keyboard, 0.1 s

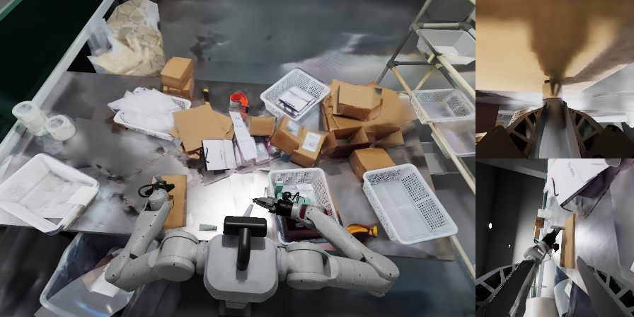R 120 1111 476, -92 20 33, 23 97 6, 59. L -392 1256 647, -24 59 77, -96 0 -30, 21. Camera 1305, 2 84 54, 100 -2 0

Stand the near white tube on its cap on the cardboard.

L> f1 x21
